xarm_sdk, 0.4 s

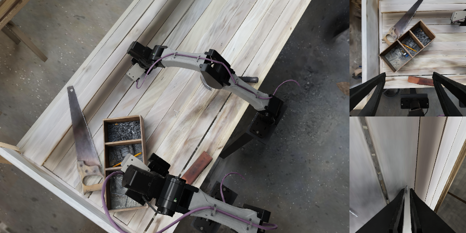R 630 -134 16, 53 -3 -84, 85 1 53, 9. L 277 270 314, 48 -1 -88, -1 -100 0, 90. Camera 162 256 1169, 15 -22 -96, -84 -55 0
right.set_servo_cartesian([629.7, -134.0, 15.6, 147.7, 1.6, 89.8])
right.set_gripper_position(85)
left.set_servo_cartesian([277.1, 270.1, 314.4, 179.8, -28.6, -0.4])
left.set_gripper_position(850)

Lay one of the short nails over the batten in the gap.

right.set_servo_cartesian([588.8, -99.2, 94.0, 148.2, -1.7, 92.1])
right.set_gripper_position(86)
left.set_servo_cartesian([277.0, 270.1, 314.5, 179.8, -28.6, -0.4])
